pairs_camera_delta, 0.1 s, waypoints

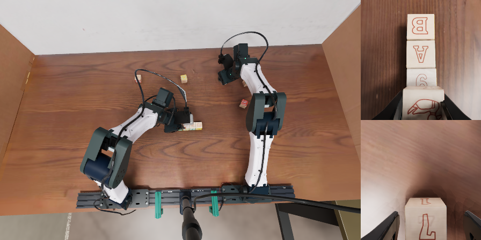R 225 -220 964, -19 -4 98, 89 -44 15, 54. L 9 21 853, 58 25 77, 3 94 -33, 29. Camera 864, -1 -33 -94

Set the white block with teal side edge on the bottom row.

R: position x=-4 y=-2 z=+0 rotation rx=+1.1 ry=-0.1 rz=+0.2 grip=-1 | L: position x=+0 y=-1 z=+0 rotation rx=-0.5 ry=-0.3 rz=-0.3 grip=-10
